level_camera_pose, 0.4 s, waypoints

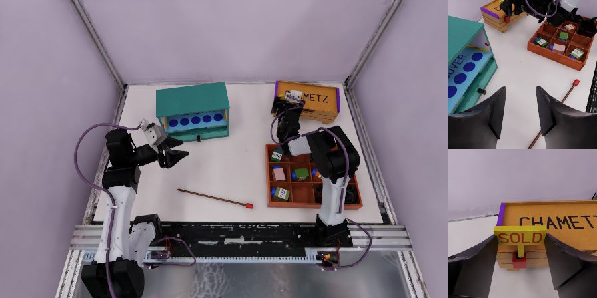R 245 801 684, 20 -8 98, 98 1 -20, 66. L -152 692 396, 87 14 47, 48 -1 -88, 43. Camera 954, -2 87 49, 100 2 0
R561700421520492598598501480066 L462673349587514547548499412043

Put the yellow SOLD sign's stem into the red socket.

R560707421519493598598500481025 L462673349587514547548500412044
